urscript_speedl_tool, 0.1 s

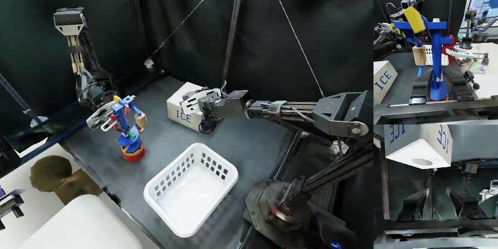R 13 439 573, -36 44 82, -90 7 -44, 46. L -223 483 436, 80 11 -59, -59 1 -81, 18. Camera 654, 0 73 68, 100 0 0

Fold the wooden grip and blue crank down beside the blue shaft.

speedl(in_tool([0.001, -0.026, 0.009, 0.02, 0.01, 0.03]), a=5) # right
rq_move(59) # right
speedl(in_tool([0.009, 0.002, 0.000, 0.00, -0.04, -0.01]), a=5) # left
rq_move(255) # left
